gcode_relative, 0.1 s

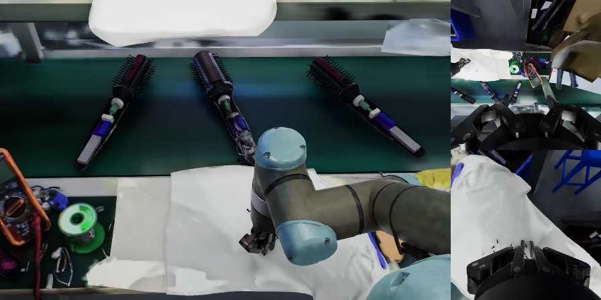R 428 -80 20, -1 0 -100, -64 77 1, 14. L 370 372 409, 48 2 -88, -1 100 1, 88. Camera -11 23 880, 62 -3 -78, -3 -100 1

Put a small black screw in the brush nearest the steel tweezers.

T1 G91 G1 X0.8 Y0.0 Z0.0 A0.0 B-0.3 C0.0 S0.0
